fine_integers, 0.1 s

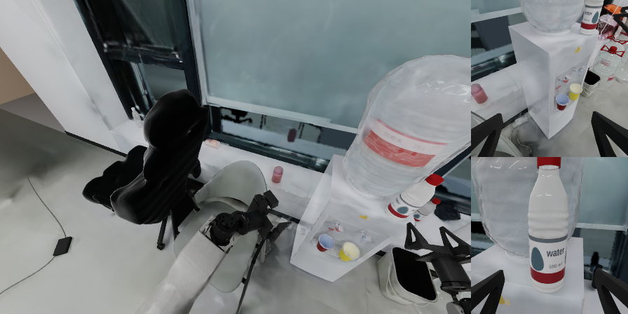R 410 -540 926, 98 -16 9, -16 -99 1, 88. L 464 -85 934, 40 -85 -34, -90 -43 1, 89. Base. Camera 160 61 1477, 73 0 -69, -1 -100 0
41034,-53962,92585,20313,-1549,22281,8843,46433,-8507,93405,18301,-11485,12829,8851,0,0,0

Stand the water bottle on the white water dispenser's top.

40766,-53902,92477,20383,-1548,22263,8978,46426,-8518,93410,18306,-11464,12829,8960,0,0,5
